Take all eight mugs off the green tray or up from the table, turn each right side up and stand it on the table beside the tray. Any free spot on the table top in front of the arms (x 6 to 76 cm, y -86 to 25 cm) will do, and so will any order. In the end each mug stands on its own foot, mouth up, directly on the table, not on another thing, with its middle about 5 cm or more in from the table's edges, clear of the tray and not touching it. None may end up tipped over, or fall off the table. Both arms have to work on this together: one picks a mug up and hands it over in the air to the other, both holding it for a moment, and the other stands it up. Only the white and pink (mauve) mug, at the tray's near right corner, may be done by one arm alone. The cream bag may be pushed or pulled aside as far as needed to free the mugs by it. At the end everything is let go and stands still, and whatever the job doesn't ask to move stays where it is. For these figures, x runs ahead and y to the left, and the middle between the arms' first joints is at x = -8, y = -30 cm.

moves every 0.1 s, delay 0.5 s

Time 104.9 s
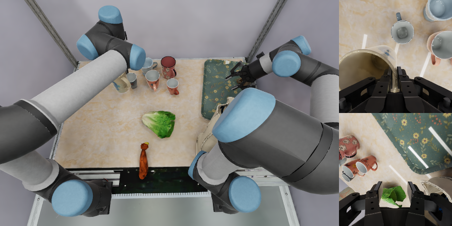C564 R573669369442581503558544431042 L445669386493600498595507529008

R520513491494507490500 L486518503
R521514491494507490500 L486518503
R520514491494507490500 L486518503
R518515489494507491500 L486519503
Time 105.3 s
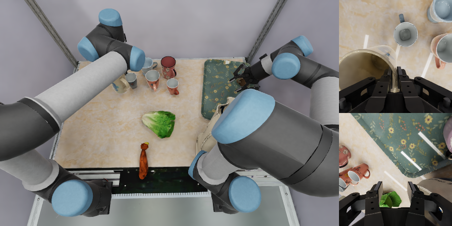C564 R579671367449586503557536426042 L442672387492600498595508529008

R515516488495506491500 L486519502
R513517487495506492500 L486519502
R512518486496505493500 L486519502
R511518485496505493500 L486519503
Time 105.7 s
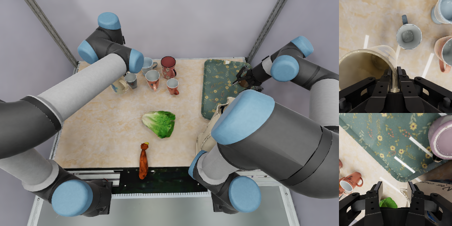C564 R583674365457590501556528422042 L440676388492600498595508529008

R511519485496505493500 L486519503
R510519485496505493500 L486519503
R510518486496504494500 L487518502
R509517486497504494500 L489517502
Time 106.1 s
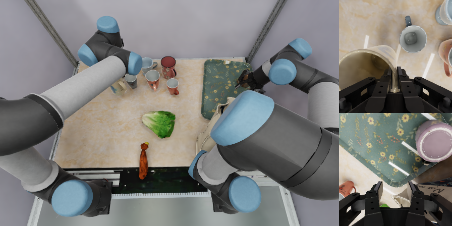C564 R587678362463593499553520418042 L437680388492600498595508529008

R508516487497504495500 L491516501
R507514488497503495500 L492516500
R506513489497503496500 L493515500
R506512490498503496500 L494514500
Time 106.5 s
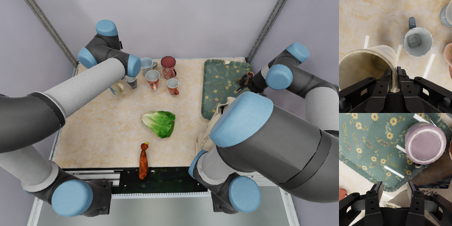C564 R590682359469595498551515415042 L434685389492600498595508529008

R505511491498503496500 L495513500
R505510492498503497500 L495512500
R504510493498502497500 L495511500
R504509494498502497500 L495510500
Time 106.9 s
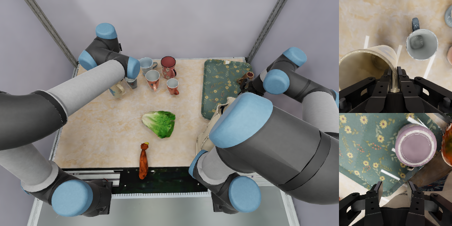C564 R592686356473596496549510413042 L433689390492600498595508529008

R503508494499502497500 L495509499
R503508495499502498500 L496508499
R503507495 L496507499
R503506495499501498500 L496506499
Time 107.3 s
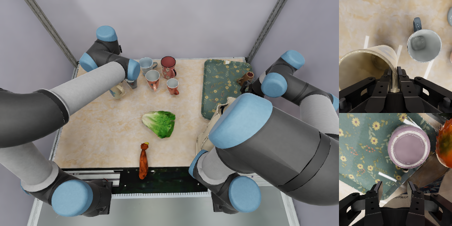C564 R593688354476597495548508412042 L432691390492600498595508529008

R502505496 L496506500
R502505496 L496506500
R502505497499501499500 L496505500
R502505497 L496505499
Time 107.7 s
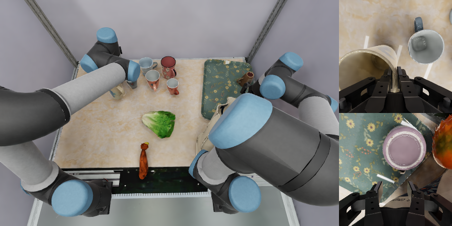C564 R594689352478597494547506412042 L432693390492600498595508529008

R502504497499501499500 L496505499
R502504497 L496505499
R502505497499501499500 L496505499
R502505497 L496505499
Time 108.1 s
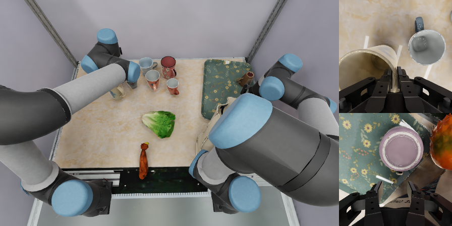C564 R594690351479598494546505412042 L432694390492600498595508529008

R501505497499501499500 L496505499
R501505497 L496505499
R501505497499501499500 L496504499
R501505498 L496504499
